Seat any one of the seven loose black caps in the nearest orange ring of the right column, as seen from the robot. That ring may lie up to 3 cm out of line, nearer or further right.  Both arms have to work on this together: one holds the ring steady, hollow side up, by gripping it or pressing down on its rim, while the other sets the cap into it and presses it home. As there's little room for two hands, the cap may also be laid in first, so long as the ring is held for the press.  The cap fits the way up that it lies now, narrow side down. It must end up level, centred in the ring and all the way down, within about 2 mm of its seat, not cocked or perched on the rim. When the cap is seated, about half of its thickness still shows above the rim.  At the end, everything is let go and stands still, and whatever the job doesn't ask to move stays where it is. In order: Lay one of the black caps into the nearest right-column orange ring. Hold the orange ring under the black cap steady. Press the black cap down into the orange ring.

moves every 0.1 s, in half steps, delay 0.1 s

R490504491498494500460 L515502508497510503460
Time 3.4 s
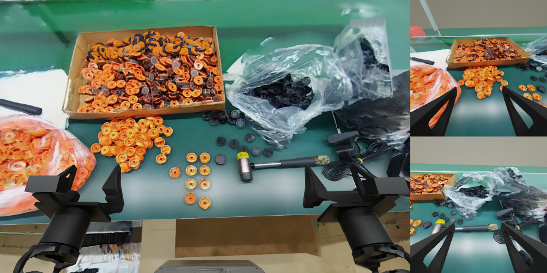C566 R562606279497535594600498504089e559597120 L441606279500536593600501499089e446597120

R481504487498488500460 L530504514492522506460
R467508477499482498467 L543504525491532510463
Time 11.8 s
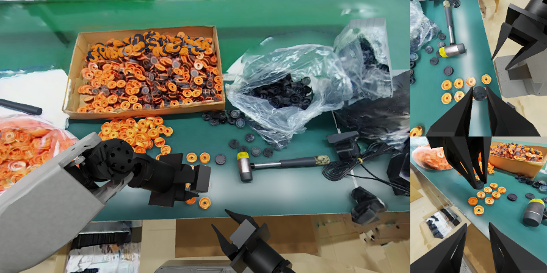C566 R506631255437549561570501571041e582595122 L493624269560579492485501401025e385580195

L505516487
L508516492
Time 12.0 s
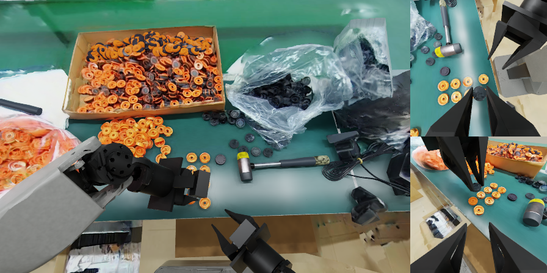C566 R506631255437549561570501571041e582595122 L493625268560579491484501401025e384580194

L508514494
L507514496
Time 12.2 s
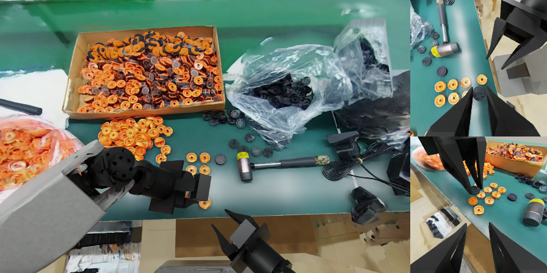C566 R506631255437549561570501571041e582595122 L493626267560580491484501401025e384580194

L510514494
L510512494
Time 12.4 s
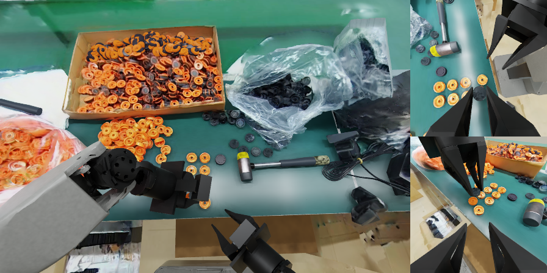C566 R506631255437549561570501571041e582595122 L493627267560580491484501401025e385580194

L507508496
L502504499
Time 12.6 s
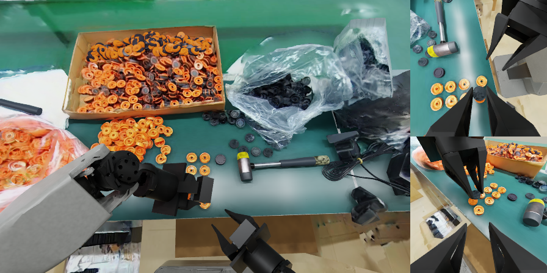C566 R506631255437549561570501571041e582595122 L494628266560580491484501401025e385581194

hold
hold
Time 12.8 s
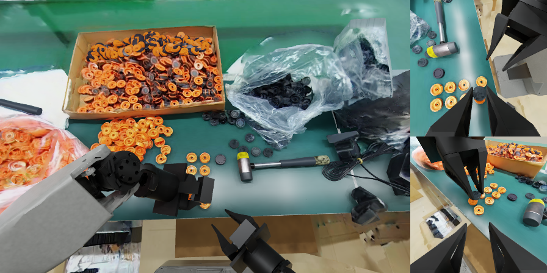C566 R506631255437549561570501571041e582595122 L494628266560580491484501401025e386581194

hold
L510512494
L517520492
L521524489
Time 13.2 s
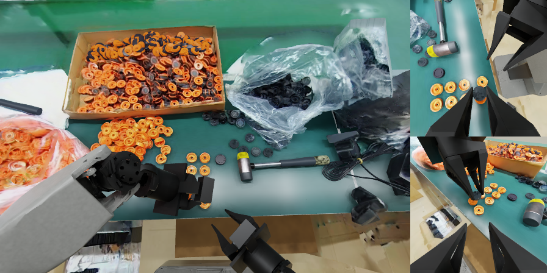C566 R506631255437549561570501571041e582595122 L495629266560580492484501401025e386581193

L519518488
L514514495
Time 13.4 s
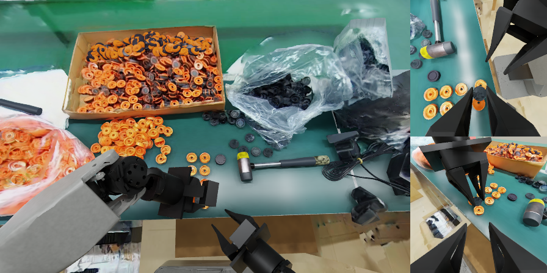C566 R506631255437549561570501571041e582595122 L497631265560580491484501401025e387582193

L509508498
L507510498
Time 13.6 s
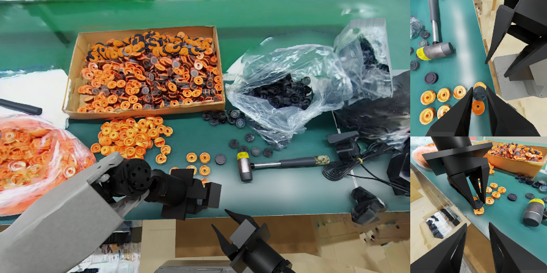C566 R506631255437549561570501571041e582595122 L498633265560580491484501401025e388583193

L507512496
L507516496
